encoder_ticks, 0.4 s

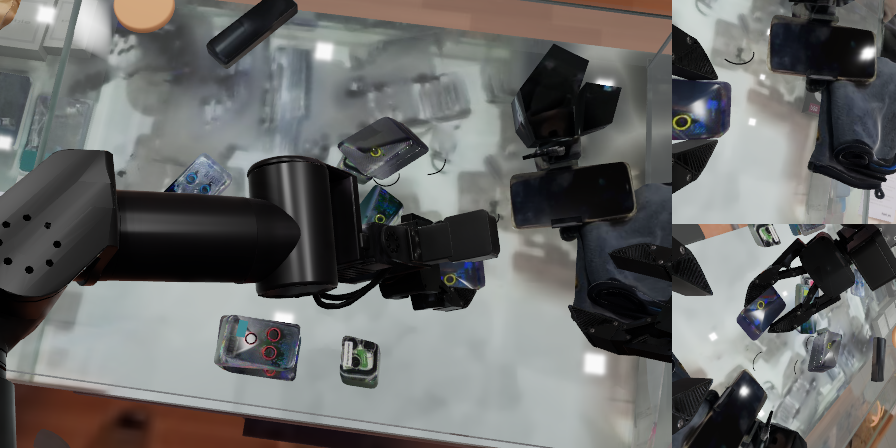R joints -90 -85 102 -120 -62 29 26, 432 -239 156, 35 57 -75, 85 -53 -1, 74. L joints -93 17 -120 -90 81 24 2, 467 -104 40, 23 -53 -81, -96 -24 -11, 55. Camera 165 13 1061, 32 4 -95, 13 -99 0
1021,1076,3207,681,1338,2374,2340,74,993,2246,680,1023,2972,2319,2072,55

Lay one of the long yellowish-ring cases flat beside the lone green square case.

1021,1076,3207,681,1338,2374,2340,74,987,2290,611,831,2897,2223,2105,48
